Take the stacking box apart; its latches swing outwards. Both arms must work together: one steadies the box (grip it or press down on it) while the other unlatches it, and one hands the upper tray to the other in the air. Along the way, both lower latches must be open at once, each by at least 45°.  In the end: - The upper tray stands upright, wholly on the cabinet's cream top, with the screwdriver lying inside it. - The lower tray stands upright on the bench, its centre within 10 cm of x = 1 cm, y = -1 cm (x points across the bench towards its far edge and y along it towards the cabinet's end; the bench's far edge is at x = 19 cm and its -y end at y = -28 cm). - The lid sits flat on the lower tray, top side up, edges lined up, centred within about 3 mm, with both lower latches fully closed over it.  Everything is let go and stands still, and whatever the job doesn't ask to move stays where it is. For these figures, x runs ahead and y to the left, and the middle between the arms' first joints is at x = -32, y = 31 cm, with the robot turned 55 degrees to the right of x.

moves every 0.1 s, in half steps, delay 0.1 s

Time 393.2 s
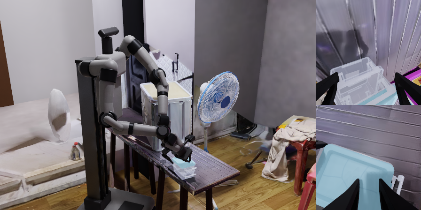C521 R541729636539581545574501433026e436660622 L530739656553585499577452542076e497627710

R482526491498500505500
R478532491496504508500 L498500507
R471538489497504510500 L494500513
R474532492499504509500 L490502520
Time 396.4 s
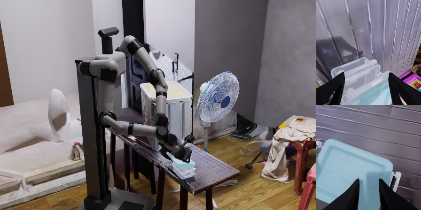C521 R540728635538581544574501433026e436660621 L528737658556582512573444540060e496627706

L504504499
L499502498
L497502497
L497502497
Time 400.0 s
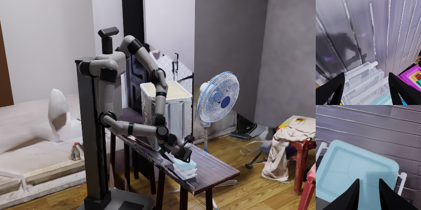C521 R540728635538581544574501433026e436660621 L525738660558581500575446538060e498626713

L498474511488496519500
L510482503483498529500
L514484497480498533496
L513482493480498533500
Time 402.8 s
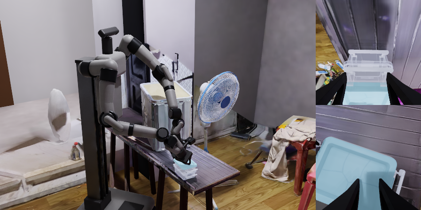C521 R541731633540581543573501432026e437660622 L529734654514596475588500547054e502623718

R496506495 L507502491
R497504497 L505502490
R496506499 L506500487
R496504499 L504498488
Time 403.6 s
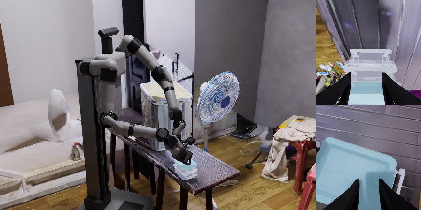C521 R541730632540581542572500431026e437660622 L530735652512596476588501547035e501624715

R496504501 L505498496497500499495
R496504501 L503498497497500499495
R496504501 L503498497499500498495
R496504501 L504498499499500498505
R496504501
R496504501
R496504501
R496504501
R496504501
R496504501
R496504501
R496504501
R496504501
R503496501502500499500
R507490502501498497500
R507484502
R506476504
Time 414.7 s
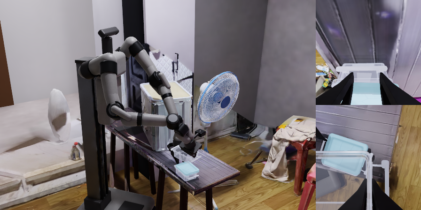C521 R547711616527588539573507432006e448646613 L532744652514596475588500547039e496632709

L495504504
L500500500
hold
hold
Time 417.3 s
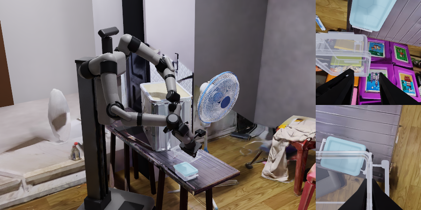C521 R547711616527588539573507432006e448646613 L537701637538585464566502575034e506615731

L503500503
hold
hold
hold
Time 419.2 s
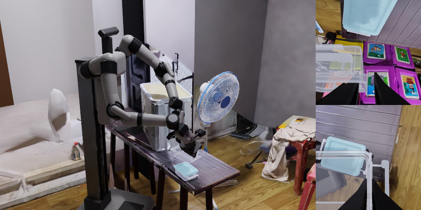C521 R548711616527588539573507432006e448646614 L541710634538585464568501574009e505621724

L501500502500500500492
L501500502500500500492
L501502502500500500492
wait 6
R502500499500500500516
R500500500500500500516
R501500502500500500513
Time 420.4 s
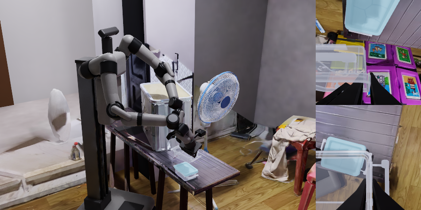C521 R547711616527588539573507432019e448646614 L541710635538585464568501574009e505621724

L496498495
L494498494
L496498495
L497500499
R496490495
R492480490
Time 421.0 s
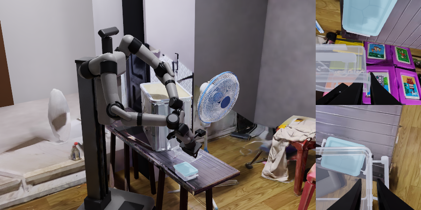C521 R547710616527588539573507432021e448646613 L541710635538585465567501574009e505621725

R488462483
R484452478
R500462458
R518476436
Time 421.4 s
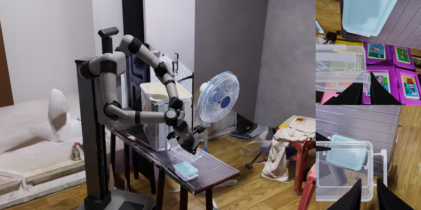C521 R546703611526588539574508433021e447643610 L541710635538585465567501574009e505621725

R529484431 L496498514
R532486440501502497500 L495494529
R522500471502508493496 L496478550
R509520501502512493500 L506460559499494498492
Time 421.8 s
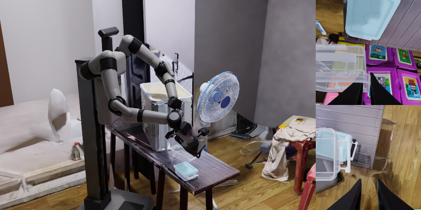C521 R550701598529588538571507430020e451640611 L538709640536586464569502573009e505618731

R500540517504514494492 L507428563499490498492
R494546519507516495495 L504410566499490498492
R495542515504518494494 L506396566499488498492
R499536515504518492500 L507396569501484497492e487440583
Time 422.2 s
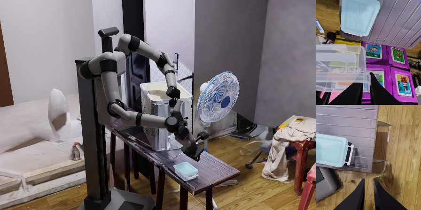C521 R550709601536586537564505424010e449645613 L537693652538586466564502577009e505607745

R496538518506516492500 L504398571501484497492e479446584
R494540519506516494500 L504398571499484498492
R498544524505514496493 L500406578502484499492
R502544531505512496493 L504400577501482497492
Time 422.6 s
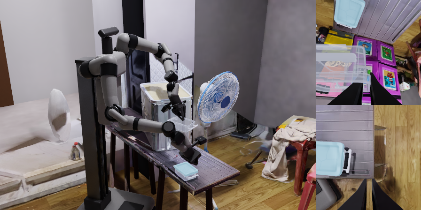C521 R549717605544583535557504418000e446651617 L535674666541586470555502583009e500594760

R506546540503506497500e504528535 L502406584501480497492
R504552543 L501410589499480496492e435444576
R506554547 L498422596499480496492e425450577
R510550547 L492434604502480499492
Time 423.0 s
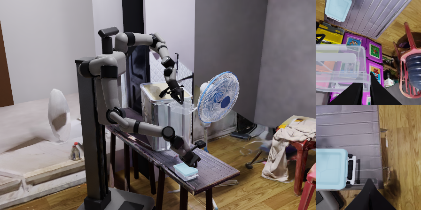C521 R550726613546582535554505416000e447655622 L534656683546585475544502590009e487581774

R509538539 L484450612503482501492
R506528530 L482452612499484498492
R504514511 L475468615500486500492
R501506504 L475474617500486500492
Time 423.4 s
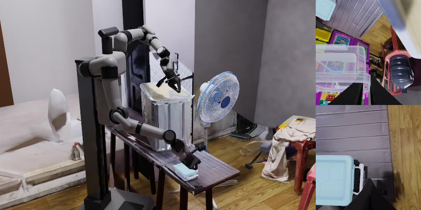C521 R552732619546582535554506416000e450657626 L529648705547586482534502594009e467572785

L473482617501486497492
L471486616501486497492
L466496614499488498492
L466498614499490496492
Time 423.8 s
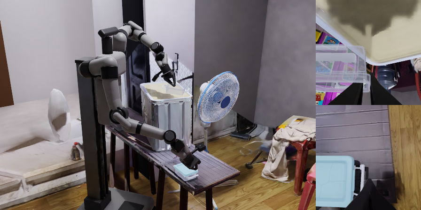C521 R552732618546582535554505416000e450657626 L523647729549586486526501597009e443568790

L461508607501490497492
L462510598501492497492
L475524562
L489534536e478520504
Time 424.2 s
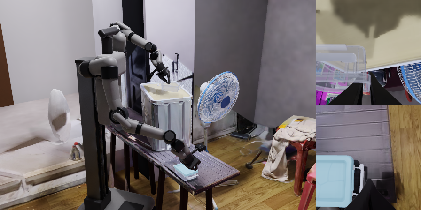C521 R552732618546582534554505416000e450657626 L516650748550586489521500598009e427569790

L498534511e501520508
L508520499
L511510496
L502510499
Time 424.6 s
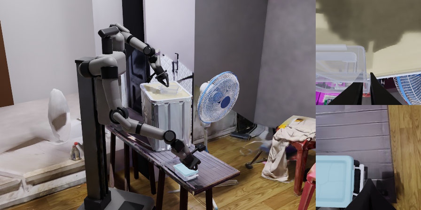C521 R552732619546582534554505416000e450657626 L516656749551585489521500598009e425571790

L501506502
L499506503
L499504503
L499504503
L499504503
L499504503
L498504501
L498504501
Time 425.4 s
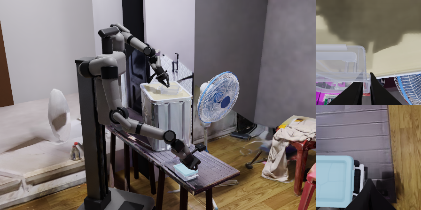C521 R552732619546582534554505416000e450657626 L516656749551585488521500598009e426571790

L498504501
L498502501
R490496539499500503514 L496504501500498500518
R478494578499500504507 L498502501500498500518
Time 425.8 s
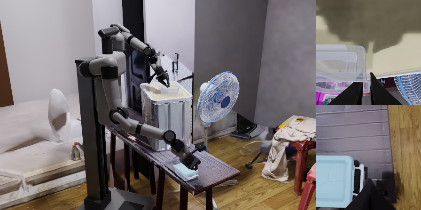C521 R551732621546582533554504416002e448659627 L516656749551585488521501598011e425571790

R463498617500500506508 L492490501500498500514
R448504622498502507500 L492472503
R441510629496498508510 L480458505
R440512625495496510509 L475446507497500499500e435530495
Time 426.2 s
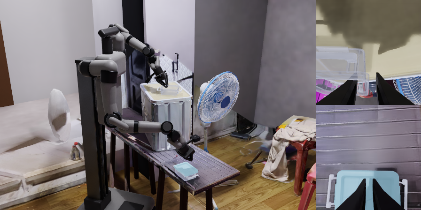C521 R543731648543584533556504417013e440665632 L512654750550586490521500598025e420573789

R441516620491490510511 L453452517491496503500e413544488
R445516621490484508507 L436460524485494505500
R446526617492478507500 L425470533484492510500
R447536610491472505500 L426468532486492509500
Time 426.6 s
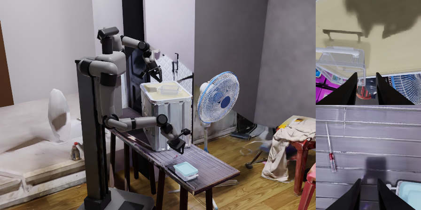C521 R532734674534588532566502425022e436668638 L499648754543589483518510598025e404580785

R460534573493478505500 L445472530489492504500
R473526543497484503500 L457480522491494503500e451556481
R493510511497494499500 L481486511e477540495
Re496504506 L501490502
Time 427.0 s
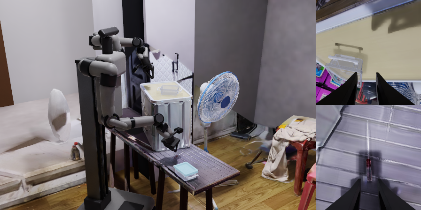C521 R525740686528590533575501433022e436669641 L490644759540589479515516598025e394587781

L501496497
L501496497
L501496497
L501496497
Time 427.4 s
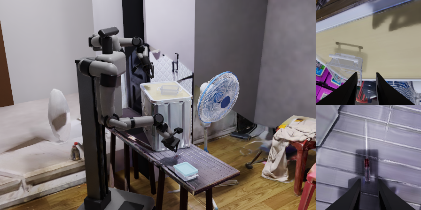C521 R525740685529590532575499433022e435669641 L489644759540589479514516598025e393588781

hold
hold
hold
hold
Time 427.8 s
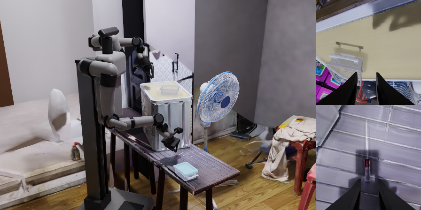C521 R525740685529590532575500433022e436669642 L489644759540589479514517598025e393588781

R506522511
R512542521501498502500
R507552519
R508546510
R507532502
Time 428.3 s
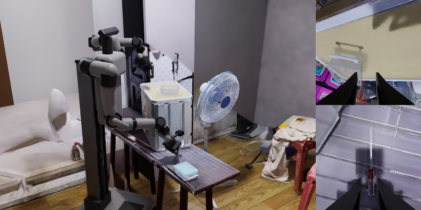C521 R527748689527590534576502435022e439669646 L489644759540589479514517598025e393588781

R500524500
R499516498
R499514496
R499510498
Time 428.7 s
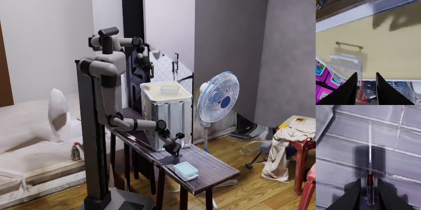C521 R527751690527590534576502435022e440669648 L489644759540589479514517598025e393588781

R499506496
R501504496497500499478
R500504494497500499478
R498504494497500499491
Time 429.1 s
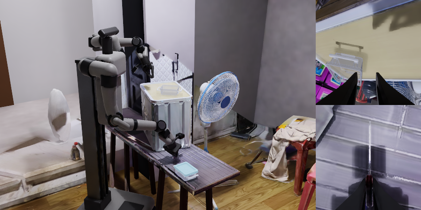C521 R528751690528590535576502435008e440669648 L489644759540589479514517598025e393588781

R498506494497500499493
R499504496497500499493
R497504497498500501493
R497502499
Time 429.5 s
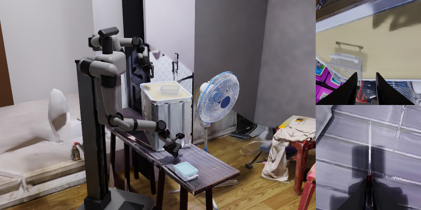C521 R528751690528590534576501435008e440669648 L489643759541589479514517598025e393588781

R499502498
R499502498
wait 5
R499496498
R499490498
R499470498
R497452499501498502493
R508412493503480501493
R512386481503466503493
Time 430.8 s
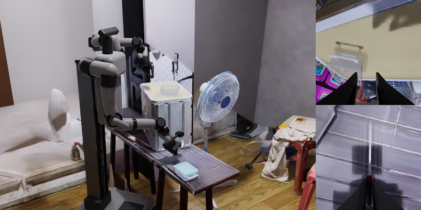C521 R526743689525591534579501439008e440667642 L489643759541589479514517598025e393588781

R521366459501454504493
R518358455502446506493
R516350461502446506493
R513348470505446507493
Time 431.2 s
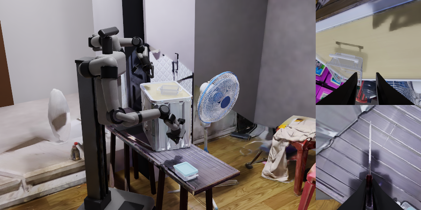C521 R529717680508591541595506469008e448654625 L489643759541589479514517598025e393588781

R508348480507448513493
R507348483507452514493
R509342490508454512493
R505344496507454513493
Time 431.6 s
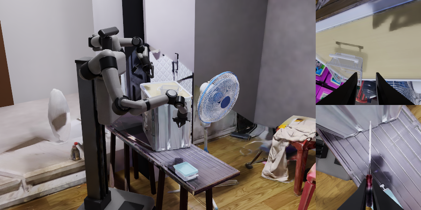C521 R531687676484589544599516504008e458634616 L489643759541589479514517598025e393588781

R501350504507456514493
R499348515507456514493e556332504
R498350524501458510493e551304525
R504350530499460503493
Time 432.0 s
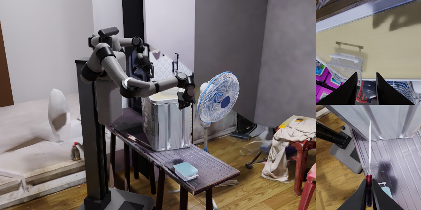C521 R530660676461583539591527532008e467608619 L489643759541589479514517598025e393588781

R500362559497460497493
R489378582492460494493e516344613
R477412616489460487493e509390605
R479436639487464475493
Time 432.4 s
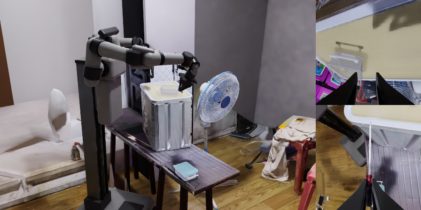C521 R530637689457587524581526552008e472580633 L489643759541589479514517598025e393588781

R468482651492470471493
R465512648491478469493
R464530640496484470493
R464536638498486469493
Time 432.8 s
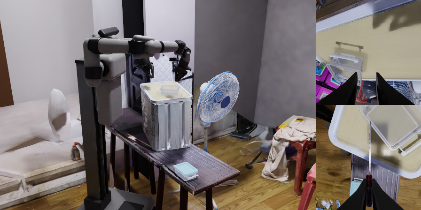C521 R526637718475596515577510563008e473572647 L489643759541589479514517598025e393588781

R467530600498490477493
R477514548499492492493e507508519 Le501502502
R488508527500496494493
R493508517
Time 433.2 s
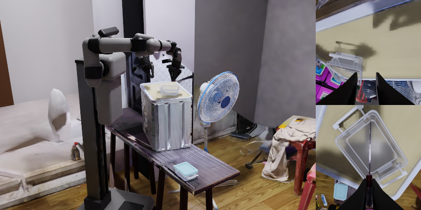C521 R523641731486598514575501566008e474572655 L490643759541589479514516598025e393588781

R488504515
R486502509
R489502506
R491502505
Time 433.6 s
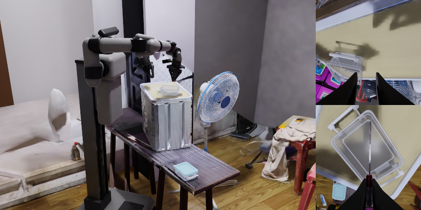C521 R523641733487598514574500567008e474572655 L490643759541589479514516598025e393589781

R491502505
R492502503
R494502502
hold
hold
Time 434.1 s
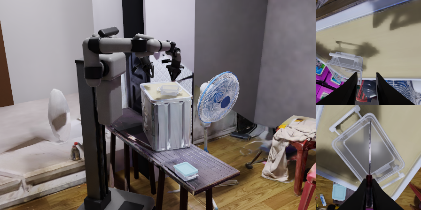C521 R522641733486598514574501567008e475573655 L490643759541589479514516598025e393589781

hold
R495526504
R494550506498502501493
R493562505
R496558508
R503544501
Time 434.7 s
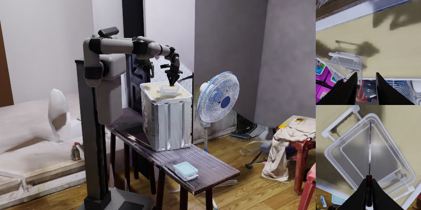C521 R519652735486598513574502567008e476576656 L490643759541589479514516598025e393589781

R504528501
R506510500
R506502500
R506500498499500498514
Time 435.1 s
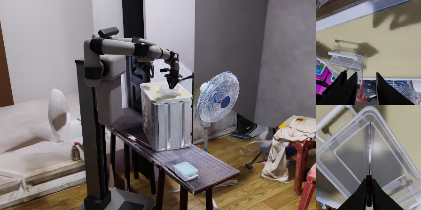C521 R519656735485598513574502567008e477579657 L490643759541589479514516598025e393589781

R506500498499500498509
R506500498499500498506
R506500498
R504500499
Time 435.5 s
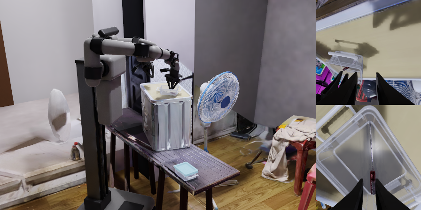C521 R520656735486598513574502567016e477579657 L490643759541589479514516598025e393589781

hold
R502496499
R502492499
R502478499
R500464500
R500446494501502502500e494486483
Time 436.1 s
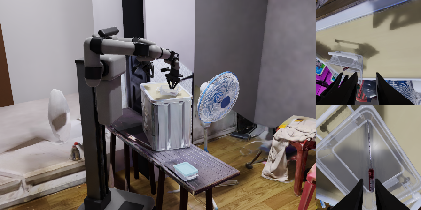C521 R521653735488598513574500567016e477577656 L490643759541589479514516598025e393589781

R495440485e493484475
R506438445503510501500
R514440406504518501500
R524450375508524504491
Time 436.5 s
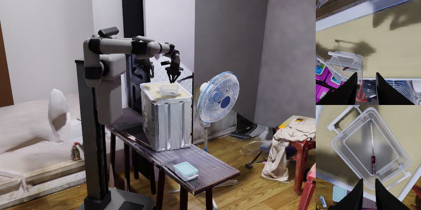C521 R521641726488598516577499563016e473574647 L490643759541589479514516598025e393589781

R526462364510526503491
R526484362511526502491e456510393
R527498365511524500500e457524401
R516508418507514502500
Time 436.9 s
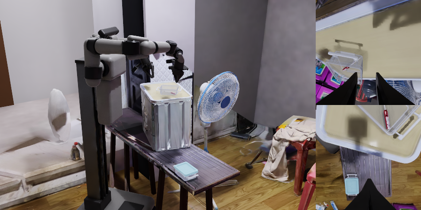C521 R528636699492596525588495548000e466572630 L490643759541589479514516598025e393589781

R503502471
R491498510
R493496509
R494496506
